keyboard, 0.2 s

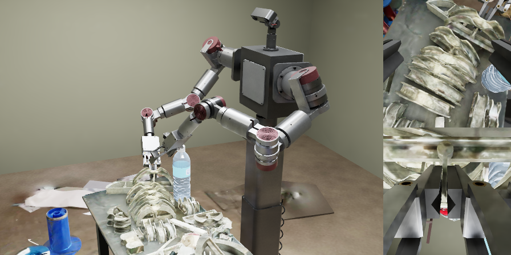R -175 873 1757, 14 59 -80, 96 13 26, 5. L -130 713 1584, -48 73 48, 71 0 70, 81. Camera 966, 0 34 94, 100 0 0

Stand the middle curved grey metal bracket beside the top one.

R> d3 f14 s3 l2 x5 L> z2
